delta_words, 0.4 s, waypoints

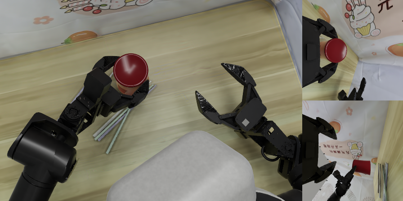R 136 889 245, -72 -22 66, -68 1 -73, 92. L -41 957 282, 56 49 66, 76 0 -65, 89. Camera 1123, 0 98 20, 100 0 0

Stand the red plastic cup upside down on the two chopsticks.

R right 0 tipaway 0 open 1 L left 119 down 26 near 30 tipnear 1 ccw 3 close 21
